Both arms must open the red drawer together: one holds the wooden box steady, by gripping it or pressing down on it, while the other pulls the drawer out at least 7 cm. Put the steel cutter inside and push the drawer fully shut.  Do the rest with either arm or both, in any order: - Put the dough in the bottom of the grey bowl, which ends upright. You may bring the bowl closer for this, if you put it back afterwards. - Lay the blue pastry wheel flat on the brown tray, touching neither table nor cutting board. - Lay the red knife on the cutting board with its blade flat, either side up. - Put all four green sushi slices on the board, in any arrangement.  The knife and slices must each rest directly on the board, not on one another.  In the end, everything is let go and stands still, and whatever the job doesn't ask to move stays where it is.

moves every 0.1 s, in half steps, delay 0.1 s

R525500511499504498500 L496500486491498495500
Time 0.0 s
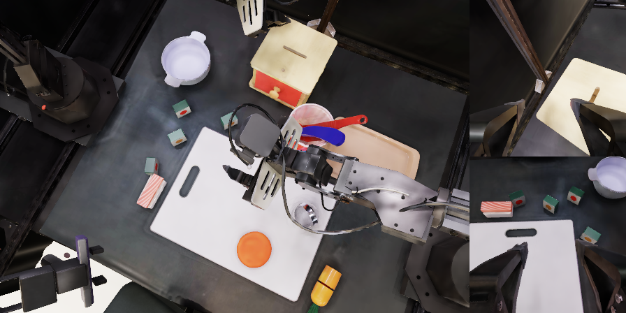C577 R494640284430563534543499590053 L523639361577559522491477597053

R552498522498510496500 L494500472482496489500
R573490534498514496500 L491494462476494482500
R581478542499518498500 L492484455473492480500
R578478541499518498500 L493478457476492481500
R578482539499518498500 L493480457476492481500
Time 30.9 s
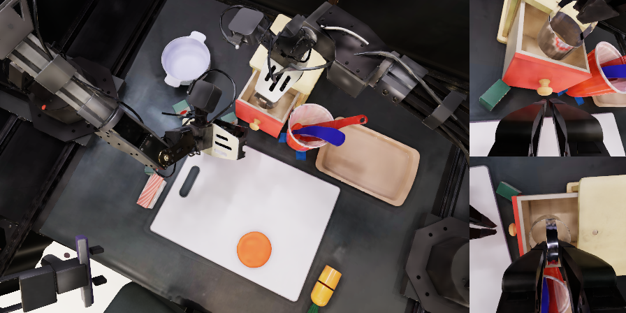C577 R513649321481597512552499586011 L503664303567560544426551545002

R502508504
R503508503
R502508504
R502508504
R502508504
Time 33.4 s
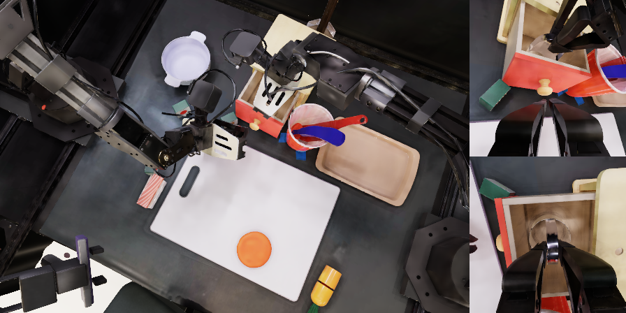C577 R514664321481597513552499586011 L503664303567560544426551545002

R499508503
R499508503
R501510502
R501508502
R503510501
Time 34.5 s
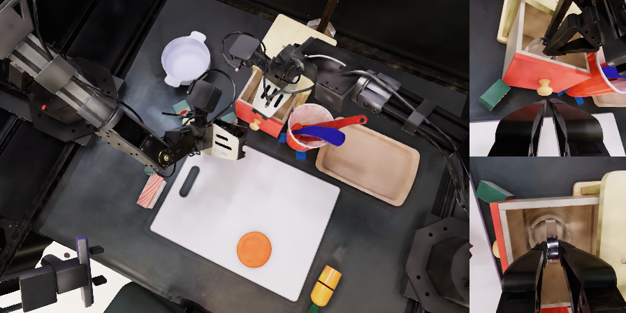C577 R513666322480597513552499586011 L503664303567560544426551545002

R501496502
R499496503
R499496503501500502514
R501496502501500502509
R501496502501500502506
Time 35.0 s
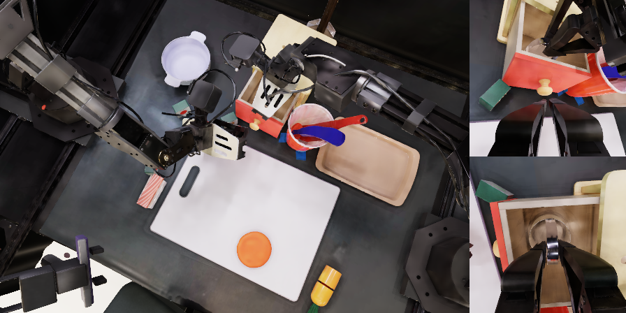C577 R513666322481597513552499586020 L503664303567560544426551545002

R501494502
R499494503
R499494503
R501494502
R501494502
R501464502
R499434503
R505408491504500505506
R509392482508502507506
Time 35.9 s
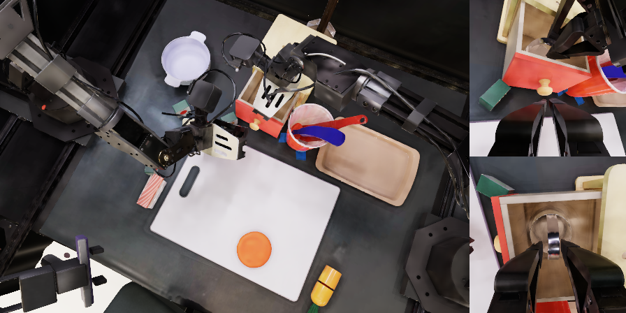C577 R515663320483598511551500586021 L503664303567560544426551545002

R508404485509502509500
R518432463510500511500
R528450441512500512500
R520456453512500512500
R520460449513498514500 L512516501
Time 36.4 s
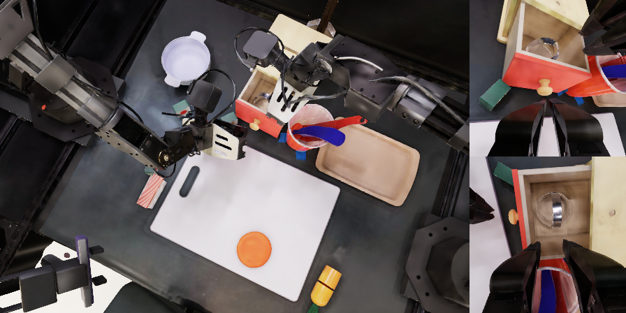C577 R519652313478596517553497585025 L503664303567560544426551545002

R527464439513498514500 L523530502
R522466448513498514500 L523526502
R520466442514496516500 L528512522
R520472433515496517500 L533500538
R517474437515496517500 L532496540
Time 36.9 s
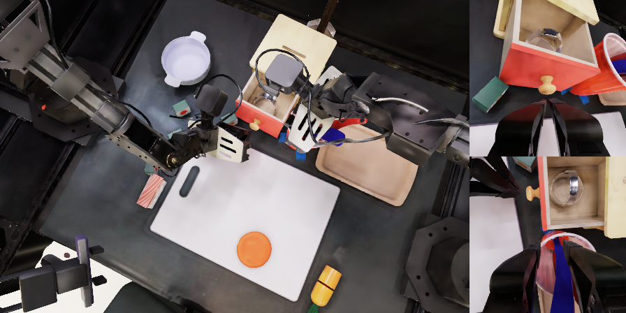C577 R525649301470592524552495585025 L506669305567560543426549546002

R512478431515492517500 L531496543
R512482426514490520500 L531496543
R511484424515488522500 L530496546
R505488421513486523500 L531494547
R501492418513484523500 L531494547
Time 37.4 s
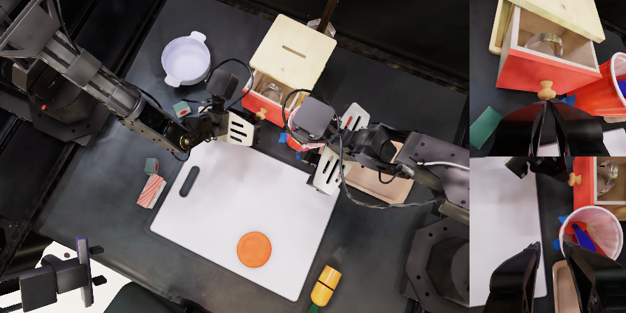C577 R528646285456584530546493589025 L511669313567560543426550546002

R500496414511484524500 L533494547
R495506414510482522500 L530492546
R492514416507480521500 L528492542
R490520416507478519500 L527492538
R487526420503480516500 L525492535
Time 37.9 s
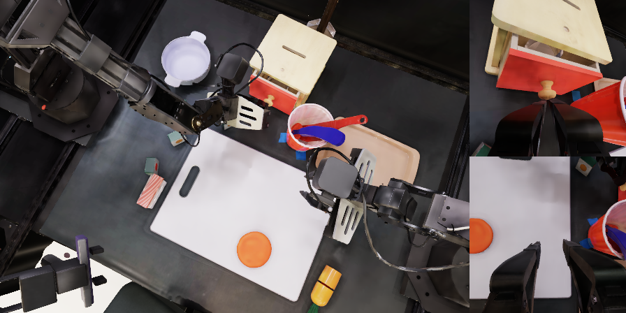C577 R528648267439574528534493594025 L515669321567560543426550546002

R482536424501480513500 L522492529
R481542425501480511500 L522492527
R479550430499480507500 L516492519
R478558433497480503500 L513492514
R475560437496480502500 L511492510
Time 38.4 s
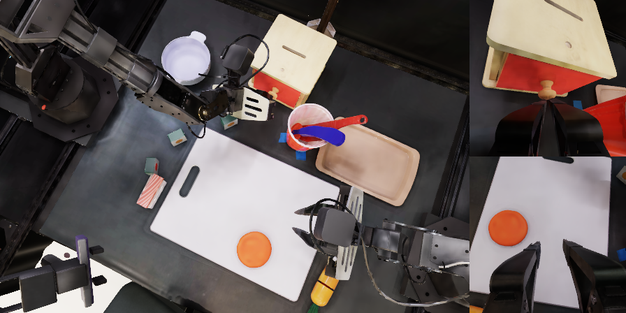C577 R523657250429568518519495598025 L517669324567560543426549546002

R478560442496484502500 L510492508
R481554449496486502500 L509492509
R484546457496488502500 L509492509
R488538466497490499500 L509492509
R493532470497492499500 L509492509
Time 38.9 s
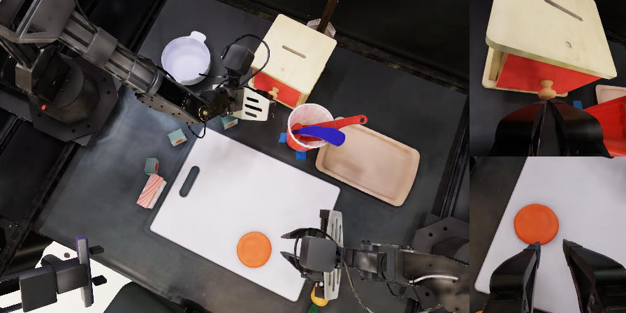C577 R519666240427567509510497599025 L517669324567560543426550546002

R496528482497494499500 L510490508
R499528489 L508492507
R501528493 L504496505
R502526495497498499500 L504496505
R502524495 L505496506
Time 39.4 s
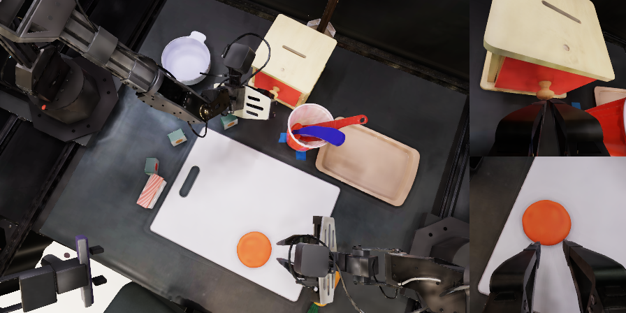C577 R518670238426567507508499600025 L518669325567560543426550545002

R503524497 L505496506
R504522498 L503496505
R504516500 L503496505
R504510500 L503496505
R504508500 L503496505
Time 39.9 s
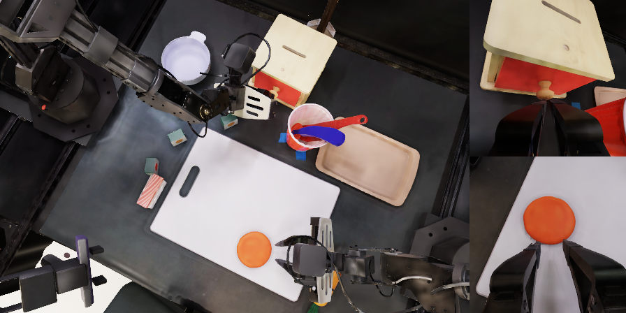C577 R518672238426567506508499600025 L518669325567560543426550545002

R504508500 L503496505
R504508500 L503496505
R504508500 L504496505
R504508500 L503498505
R504508500 L502498504
R504506500
R503504501
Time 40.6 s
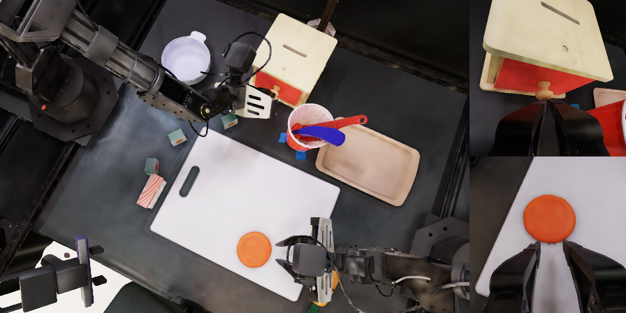C577 R518673238426567506508499600025 L518668325567560544426550545002

hold
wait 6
L489494481500506500540
L479488459502510499540
L480470448504526498538
L483454440506540495519
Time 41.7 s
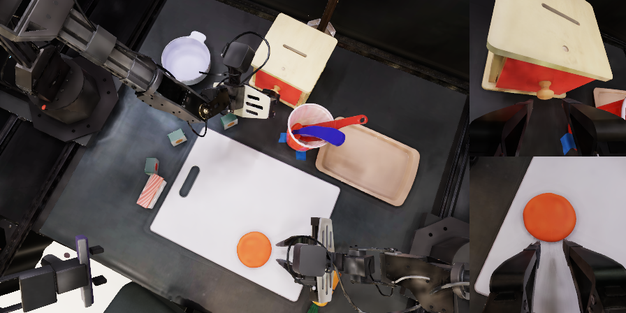C577 R518674238427568506507499600025 L517667323569559542428550548045

L488448442508548494507
L488450446508550494500
L486460441510550498500
L485468439513550499500
L484478437513548500500
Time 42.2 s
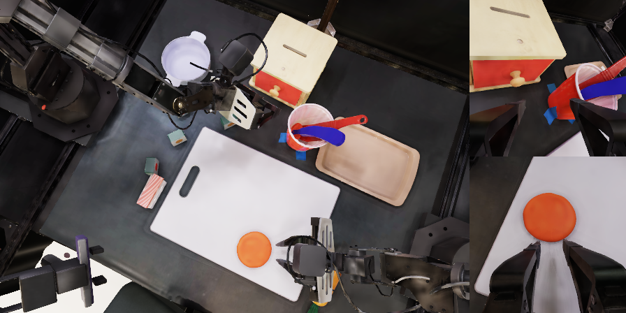C577 R518674238427568506507499600025 L515657313582554521450548573051

L483486435514548502500
L481494431515548504500
L480498428515548504500
L478500424517548503500
L477502422518550505500
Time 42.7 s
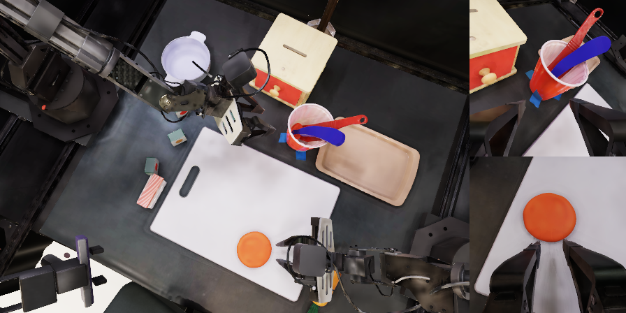C577 R518674238427568506507499600025 L514655303584554500476537590051

L477502422518550505500
L478502424518548505500
L478498424519546502500
L482494423518546501500
L483492422518546501500
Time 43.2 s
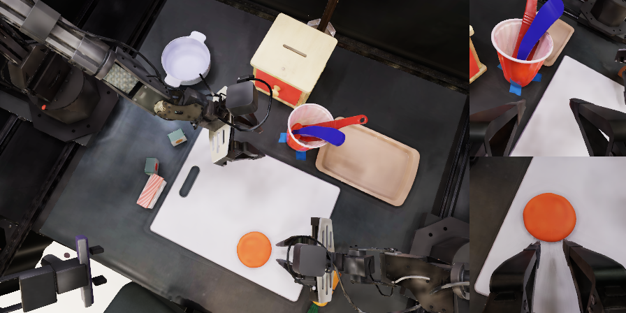C577 R518674238427568506507499600025 L510656290579558482506522597051

L484492423518546501500
L482494424520546500500
L481498425521546501500
L482502427522544501500
L482504427522544501500
